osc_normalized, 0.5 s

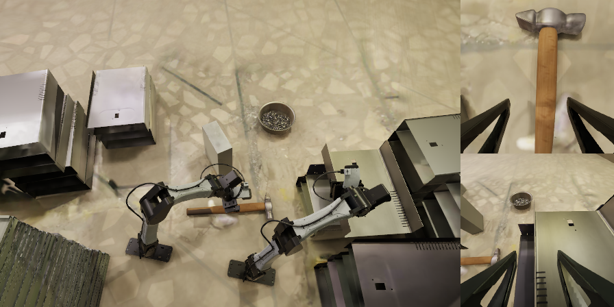R 333 -493 330, 80 20 -57, 26 -97 1, 62. L 280 -105 69, 16 -37 -91, -94 -34 -2, 86. Camera -258 -193 1364, 52 11 -85, 21 -98 0

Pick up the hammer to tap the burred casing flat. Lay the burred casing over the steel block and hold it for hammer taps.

[0.001, -0.005, -0.001, 0.000, 0.000, 0.000, -0.26, 0.005, -0.098, -0.043, 0.004, 0.006, -0.062, -0.74]
